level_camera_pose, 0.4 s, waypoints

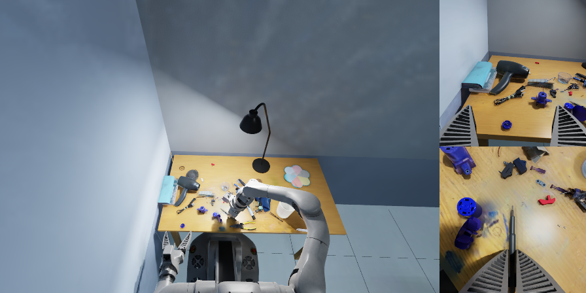R 104 1258 546, -16 98 12, 62 1 79, 8. L -187 1119 379, 3 39 92, 100 -8 0, 119. Camera 1279, 2 74 67, 100 -3 0
R526814387484598512562501579008 L453780345503539592600492500119

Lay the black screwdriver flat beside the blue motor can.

R526815387484598513562500578024 L453781345503538592600492500112
